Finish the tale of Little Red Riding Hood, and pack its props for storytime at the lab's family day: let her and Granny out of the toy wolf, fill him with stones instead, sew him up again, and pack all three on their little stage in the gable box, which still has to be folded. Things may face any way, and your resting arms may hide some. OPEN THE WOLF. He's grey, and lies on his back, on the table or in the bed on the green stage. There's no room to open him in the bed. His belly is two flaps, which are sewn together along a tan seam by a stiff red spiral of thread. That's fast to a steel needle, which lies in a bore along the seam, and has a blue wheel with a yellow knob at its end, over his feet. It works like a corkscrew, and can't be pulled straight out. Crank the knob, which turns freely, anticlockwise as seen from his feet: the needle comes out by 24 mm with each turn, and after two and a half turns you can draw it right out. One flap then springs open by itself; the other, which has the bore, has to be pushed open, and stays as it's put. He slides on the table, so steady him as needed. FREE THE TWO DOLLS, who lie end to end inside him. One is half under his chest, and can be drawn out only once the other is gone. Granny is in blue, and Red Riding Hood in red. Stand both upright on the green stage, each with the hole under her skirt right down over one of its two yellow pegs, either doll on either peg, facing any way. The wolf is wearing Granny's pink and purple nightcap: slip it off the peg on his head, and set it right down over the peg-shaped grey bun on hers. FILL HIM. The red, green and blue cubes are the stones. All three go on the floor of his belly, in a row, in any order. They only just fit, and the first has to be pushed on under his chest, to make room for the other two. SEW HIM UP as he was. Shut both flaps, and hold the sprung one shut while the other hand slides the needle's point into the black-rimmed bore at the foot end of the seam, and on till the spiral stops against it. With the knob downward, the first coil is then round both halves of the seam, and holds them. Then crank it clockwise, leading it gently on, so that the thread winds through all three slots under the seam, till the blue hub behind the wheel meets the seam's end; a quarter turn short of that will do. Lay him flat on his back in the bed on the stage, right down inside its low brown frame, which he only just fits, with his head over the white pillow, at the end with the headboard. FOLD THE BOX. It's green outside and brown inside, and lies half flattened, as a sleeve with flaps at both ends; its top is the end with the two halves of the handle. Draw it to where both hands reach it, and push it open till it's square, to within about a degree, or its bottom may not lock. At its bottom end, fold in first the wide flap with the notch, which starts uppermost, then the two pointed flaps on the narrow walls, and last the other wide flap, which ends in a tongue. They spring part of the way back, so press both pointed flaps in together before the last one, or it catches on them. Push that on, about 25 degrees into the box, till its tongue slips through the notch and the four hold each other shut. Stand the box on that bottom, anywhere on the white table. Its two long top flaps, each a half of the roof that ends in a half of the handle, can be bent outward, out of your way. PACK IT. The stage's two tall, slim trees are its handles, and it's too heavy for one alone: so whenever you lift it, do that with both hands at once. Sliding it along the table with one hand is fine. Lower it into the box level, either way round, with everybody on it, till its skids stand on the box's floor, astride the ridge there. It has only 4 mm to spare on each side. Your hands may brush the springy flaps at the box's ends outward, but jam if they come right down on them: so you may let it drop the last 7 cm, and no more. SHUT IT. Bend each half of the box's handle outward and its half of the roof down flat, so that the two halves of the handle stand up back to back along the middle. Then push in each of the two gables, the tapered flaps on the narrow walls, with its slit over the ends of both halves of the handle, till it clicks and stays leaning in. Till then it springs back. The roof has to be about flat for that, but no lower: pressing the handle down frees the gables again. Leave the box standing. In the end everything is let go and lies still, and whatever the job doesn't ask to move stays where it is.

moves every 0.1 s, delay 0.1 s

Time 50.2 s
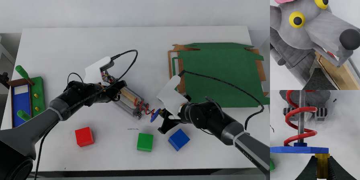C565 R525695321461587530562500579013 L485698341531588537587458527000

R498490492 L487531478488501506500
R496492491 L487531478488501506500
R495494491 L487531478488501507500
R495496491500501500490 L487531478488501507500
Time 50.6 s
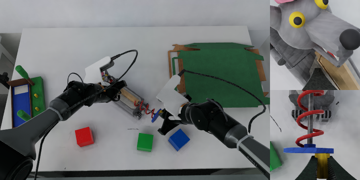C565 R524692319461587529561500579013 L485698341531588537587458527000

R496498491 L487531478488501506500
R497499493 L487531478488501506500
R498500496 L488531478488501506500
R499501498 L487531478488501506500
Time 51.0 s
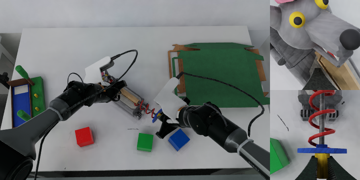C565 R523690317462588529561500579013 L485698341531588537586458528000

L487531478488501507500
L487531478488501507500
L487531478488501506500
L487531478488501506500
L488531478488501506500
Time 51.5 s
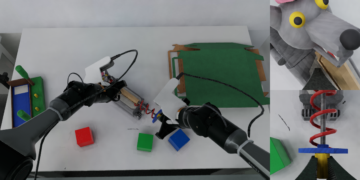C565 R523690316462588529561500579013 L485698341531588537586458528000

L487531478488501507500
L487531478488501507500
L488531478488501506500
L487531478488501506500
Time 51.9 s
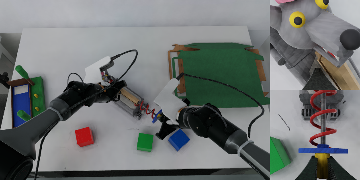C565 R523691316462588530561500579013 L485698341531588537586458528000

L487531478488501506500
L487531478488501507500
R508501494 L487531478488501507500
R516502487499500499490 L487531478488501506500
R522502483 L487531478488501506500
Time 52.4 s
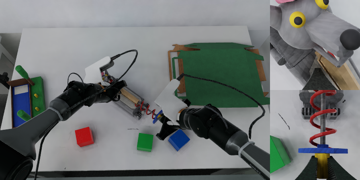C565 R524691315462588530562500579013 L485698341531588537586458528000

R524503482498500499490 L488531478488501506500
R524499481497499499490 L487531478488501507500
R523494480496499500490 L487531478488501507500
R528484480494501500490 L488531478488501506500
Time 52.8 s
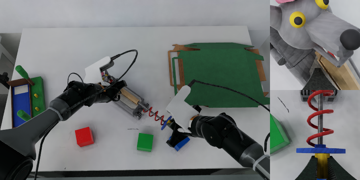C565 R531690310462587531562499578013 L485698341531588537586458528000

R534477479492503500490 L487531478488501506500
R539485479490504500490 L487531478488501506500
R539494480489505501490 L487531478488501507500
R538501481489505501490 L487531478488501507500
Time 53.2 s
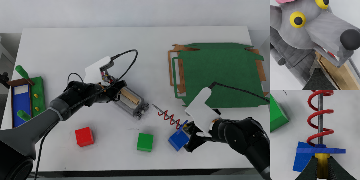C565 R543683305463588529566503575013 L485698341531588537586458528000

R526504484490503501490 L487531478488501506500
R526510482489503502490 L487531478488501506500
R529513482489503503490 L488531478488501506500
R534516479488504503490 L487531478488501507500
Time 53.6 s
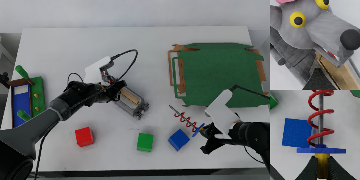C565 R555683302465590527572507570013 L485698341531588537586458528000

R522512482489502504490 L487531478488501507500
R520516482490502504490 L487531478488501506500
R521520482490502505490 L487531478488501506500
R524523481490502505490 L488531478488501506500
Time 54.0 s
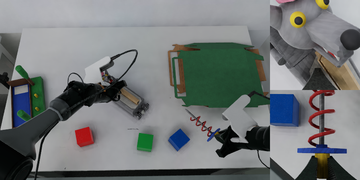C565 R567687299468591526576509564013 L485698341531588537586458528000

R516519483490501506490 L487531478488502507500
R508520486491500506490 L487531478488502507500
R503521487492500507490 L487531478488502506500
R500522489492500507490 L488531478488501506500
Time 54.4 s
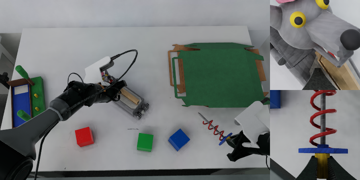C565 R576692296471592525579508560013 L485698341531588537586458528000

R499519491494500507490 L487531478488501507500
R496515493494500507490 L487531478488501506500
R493513494494499507490 L487531478488501506500
R491513494495499507490 L488531478488501506500
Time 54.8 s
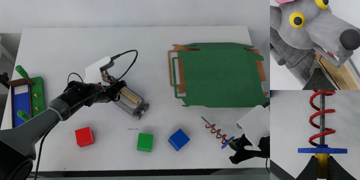C565 R579696295473593525580508559013 L485698341531588537587458528000

R491513494495499507490 L487531478488501506500
R491513494495499507490 L487531478488501506500
R490513494495499507490 L487531478488501506500
R490511493495499507490 L487531478488501506500
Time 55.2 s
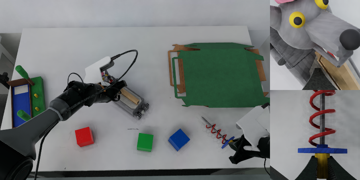C565 R580699296474593526580506560013 L485698341531588537587458528000

R489508493494499507490 L487531478488501506500
R488506492494499508490 L487531478488501506500
R488506492494499508490 L487531478488501506500
R487506492494499508490 L487531478488501506500
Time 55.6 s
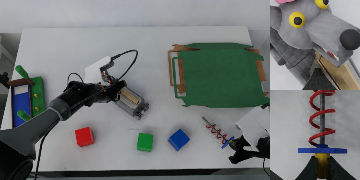C565 R580700296474593526580505560013 L485698341531588537587458528000

R487505492494499508490 L487531478488501506500
R487505492494499508490 L487531478488501506500
R487505492494499508490 L487531478488501506500
R487505492494499508490 L487531478488501506500
R487505492494499508490 L487531478488501506500
R487505492494499508490 L487531478488501506500
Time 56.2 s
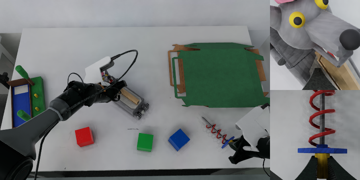C565 R580700296474593526580505559013 L485698341531588537587458528000

R490504493495499507490 L487531478488501506500
R492502494496499505490 L487531478488501506500
R494501495497499503490 L487531478488501506500
R496500496497499503490 L487531478488501506500
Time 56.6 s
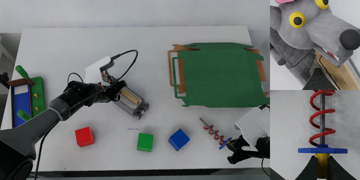C565 R579701296471593524580510559013 L485698341531588537587458528000

R496500496497499503490 L487531478488501506500
R496500496498499502490 L487531478488501506500
R496500497 L487531478488501506500
R496500497 L487531478488501506500
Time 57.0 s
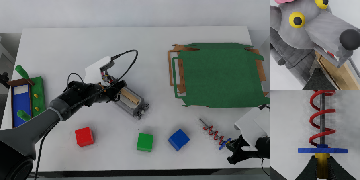C565 R578702295470593523580511559013 L485698341531588537587458527000

R497500497 L487531478488501506500
R497500497 L487531478488501506500
R496500496 L487531478488501506500
R497500497 L487531478488501506500
R497500497 L487531478488501506500
R497500497 L487531478488501506500
R497500497 L487531478488501506500
R496500497498500502523 L487531478488501506500
R497500497498500502523 L487531478488501506500
R497500497499500502517 L487531478488501506500
R498500498 L487531478488501506500
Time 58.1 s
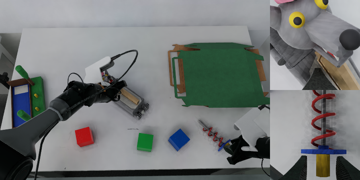C565 R578702295469593522579512560034 L485698341531588537587458527000

R498500498 L487531478488501506500
R498500498 L487531478488501506500
R498500498 L487531478488501506500
R498500497 L487531478488501506500
R498500498 L487531478488501506500
R498500498 L487531478488501506500
R499500498 L487531478488501506500
R498500498 L487531478488501506500
R498500498 L487531478488501506500
R498500498 L487531478488501506500
R498500498 L487531478488501506500
R498500498 L487531478488501506500
R499500498 L487531478488501506500
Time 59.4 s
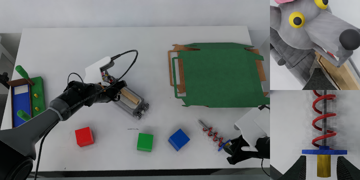C565 R578702295469592522579513559035 L485698341531588537587458527000

L487531478488501506500
L487531478488501506500
L487531478488501506500
L487531478488501506500
R504486501503500495500 L492511490495499502500
R508471502507501490500 L497491502502498498500
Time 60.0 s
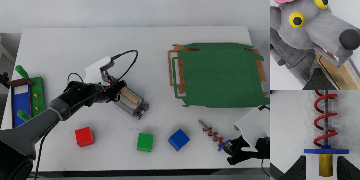C565 R578701295468592522579513559035 L485698341531588537587458527000

R498466508509500489481 L496485501503498498500
R487468514510498489482 L495480499503498498500
R475479519508497493474 L493476497502498499500
R470486523508497496482 L492475496
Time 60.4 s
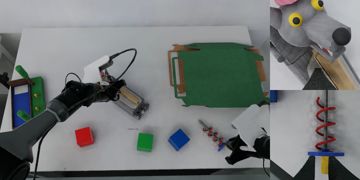C565 R574693296475593527578503563011 L484695341531587538586457527000

R468490528508498497500 L491475495
R478490527509500497500 L492481496
R476490529509499498500 L484483498499498501532
R472490531510498499500 L475484499499496503532
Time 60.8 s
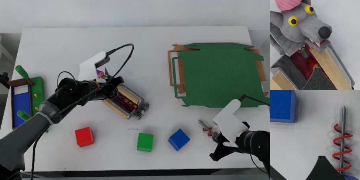C565 R563692299475593527574500567000 L483688340531586539586456528005

R466489534511497499500 L468483500499496504521
R473488531511498500500 L474486500499497504500
R471487531511498500500 L469491503499496505511
R467487532511497501500 L464494505499495506511
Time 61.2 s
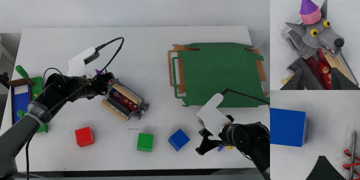C565 R553692304474593526571500570000 L475683340527588540586459532034

R461485534513496502500 L457496507499494508506
R469485531512497502500 L466497505499496506500
R468483531512497502500 L465496505499496507500
R463482532513496503500 L462496506499496507500
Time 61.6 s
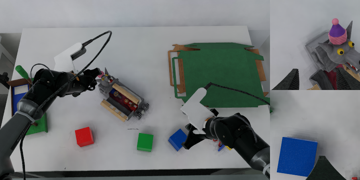C565 R543692308473593526568499574000 L463681343519590540586465537042

R457481534513495504500 L456495507498494508500
R466481530513496504500 L465497505499496507500
R465480529513496504500 L465498504498496507500
R461479530513495504500 L461498504497496508500
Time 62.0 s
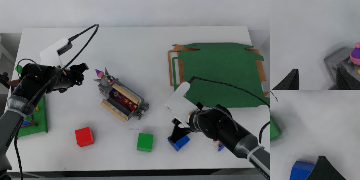C565 R533692313472592526564498577000 L452679346510591541586471542042

R454478532513494505500 L454498505497495509500
R465478528513496505500 L466501502497496507500
R464477528513496505500 L466502502497496507500
R459475529513495505500 L462501503496496508500
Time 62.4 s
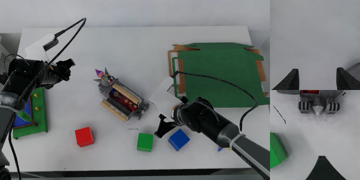C565 R522692317471592525560497580000 L441677348502591541585477547042

R452473531513494506500 L454499505496495509500
R464474526512495506500 L466501502497496507500
R465473524512495506500 L465501502497496507500
R461472525512495506500 L461500503496495508500
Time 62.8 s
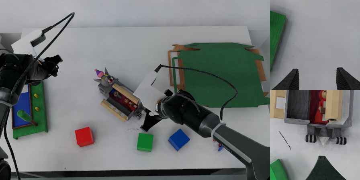C565 R511692322469592526556496583000 L430676350494592540584483552042

R457471526512494506500 L457499504496495508500
R466471522512495506500 L466500501496496507500
R471470520511496506500 L471501500497497506500
R473469520512496506500 L474501499497497506500
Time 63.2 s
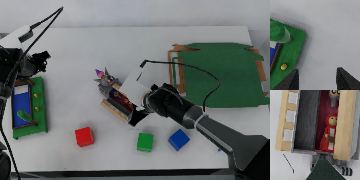C565 R502692326467591525552496585000 L420675352486591538582489556042

R473468520512496506500 L474501500497498505500
R475468518512496506500 L477501499497498505500
R479467516512497506500 L480501498497498504500
R481467516512497506500 L483501498497498504500
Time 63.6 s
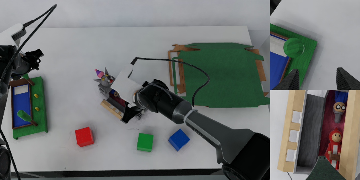C565 R496693329467591524550496586000 L413675354482591537581492559042

R483466515512497506500 L484501497497498504500
R483465515512498507500 L484501497497499504500
R483465515512498507500 L484501497497499504500
R484465515512498507500 L485501497497499503500
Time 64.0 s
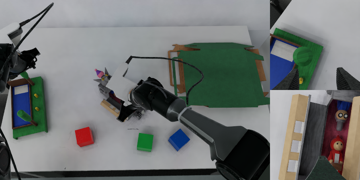C565 R493693330467592523549496587000 L410675354479591536580494560042

R486465514512498507500 L488501496497499503500
R489464513512498507500 L491501496498499503500
R491464512512498507500 L493501496498500502500
R491464512512498507500 L494502496
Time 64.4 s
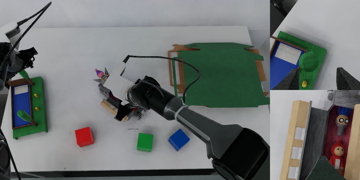C565 R491693330467592523548496587000 L408674355478591536580496560042

R491464512512499507500 L494502496
R491464512512499507500 L494502496
R491464512512499507500 L494502496
R491464512512499507500 L494502496
R491464512512499507500 L495502496
R491464512512499508500 L496502496
R491464512512499508500 L497502496
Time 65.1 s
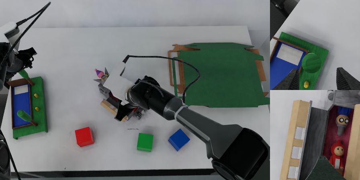C565 R491693330468592523548495588000 L408674355478591535580496560042

R491464512512499508500 L497502496
R491464512512499508500 L497502497
R491464512512499508500 L498502497
R491464512512499508500 L498502497
R491468511511499507500 L498502497
R493476509508499505500 L499502497
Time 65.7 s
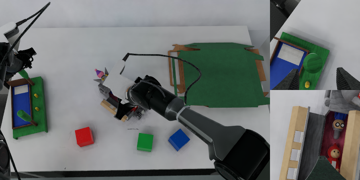C565 R490689332465590527548493588000 L407674354477591535580496560042

R496486505505500503500 L499502497
R497491504503500502500 L499502497
R497492503503500502500 L499502497
R497492503503500502500 L499502497
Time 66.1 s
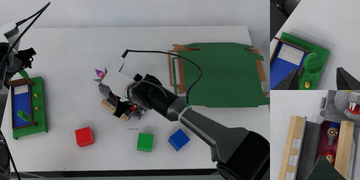C565 R490686333463588529547490588000 L407674354477591535580497560042

R498492503503500502500 L499501498
R498493503503500502500
R498493503502500502500
R497493503502500502500
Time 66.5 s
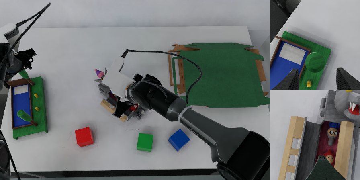C565 R489686333463588530547490588000 L407675354477591534580497560042

R498493503502500502500
R498503502
R499513500500501501500
R500521499499501500500
R501527497498501499500
R501530497498501499500
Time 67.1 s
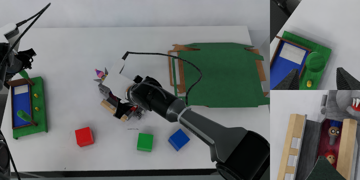C565 R490690332464588529547490588000 L407675354477591534580498560042

R501531497497501499500
R505521504
R509512511
R514502519
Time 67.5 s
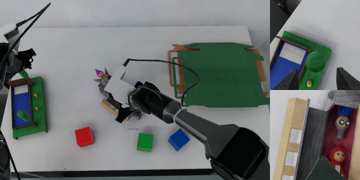C565 R491698332466590527548492588000 L407675354477591534580498560042

R517497523
R518493524
R518490524
R518490523
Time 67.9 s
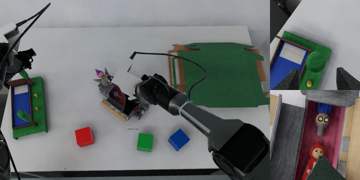C565 R496697339465590527548492587000 L407675354477591534580498560042

R518490522
R518494522
R518498521498500500500
R513500515
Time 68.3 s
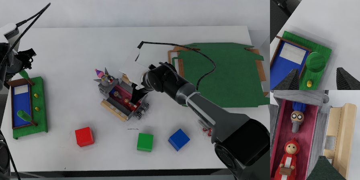C565 R502695346465590527548492587000 L407675354477591534580498560042

R510496512
R509492510
R506484506499500500500
R504478502
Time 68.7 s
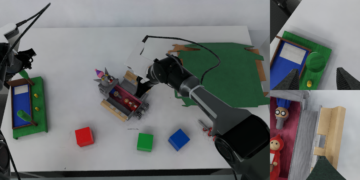C565 R505694351466590526548493588000 L407675354477591534580498560042

R501483499
R502489498
R502492499
R502493499
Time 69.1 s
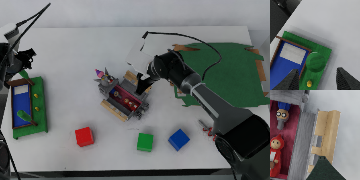C565 R505691351466591525547493588000 L407675354477591534580498560042

R501493500
R501493500
R501493500
R501493500
R501493500
R502494500
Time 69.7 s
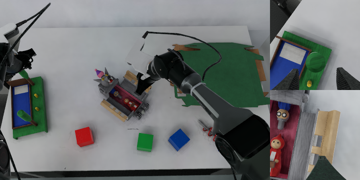C565 R505690351466591525547493588000 L407675354477591534580498560042

R502495500
R502496500
R502496500
R502496500
R502496500
R502496500
R502496500
R501497500
hold
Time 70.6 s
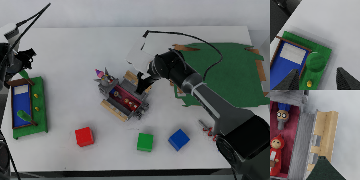C565 R506689351466590525547493588000 L407675354477591534580498560042

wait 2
L497508503
L494514505500499501500
L494516507
L494516508
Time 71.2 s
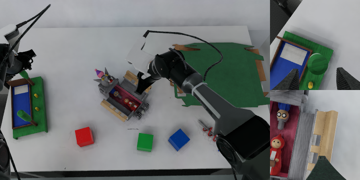C565 R506689351466590525548493588000 L406677354476591533580499560042

L496514508
L496512507
L497509506
L498508506
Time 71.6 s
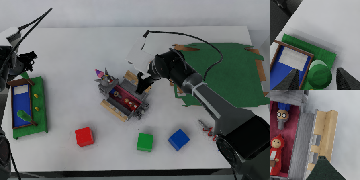C565 R506689351466590525548493588000 L405681355476591533580499560042

L498508506
L498508506
L498509505
L498506504
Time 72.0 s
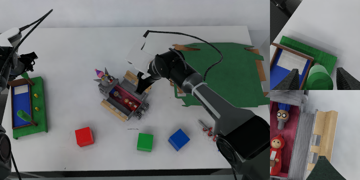C565 R506689351466590525548493588000 L404684357476591533580499560042

L499503503
L499501503
L500501503
L500501503
L500501503
L500501502
L500500502
